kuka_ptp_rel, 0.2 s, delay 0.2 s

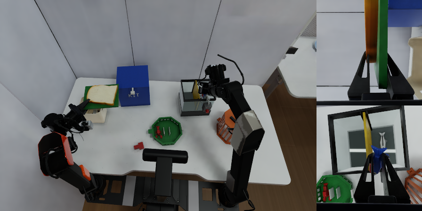R joints 20 115 -123 57 -7 19, 432 -193 220, 65 10 -75, 2 -99 -11, 13. L joints 31 90 -18 -76 -62 86, 327 355 205, 87 -50 0, 0 -1 -100, 18. Camera -150 5 933, 55 3 -84, 6 -100 0

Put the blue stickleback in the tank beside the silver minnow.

R: PTP_REL {A1 -1.11, A2 1.95, A3 -0.06, A4 -2.46, A5 0.20, A6 -3.83}
R: GRIP(0.0)
L: GRIP(0.0)
